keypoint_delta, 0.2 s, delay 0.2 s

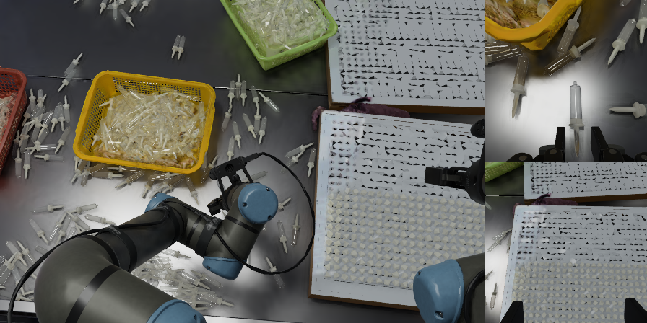R 378 850 374, 2 89 46, 100 1 -8, 88. L -33 1223 484, -21 88 42, 90 0 44, 26. Camera 1273, 0 90 43, 100 0 0

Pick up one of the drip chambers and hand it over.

L501535499495500498503500502
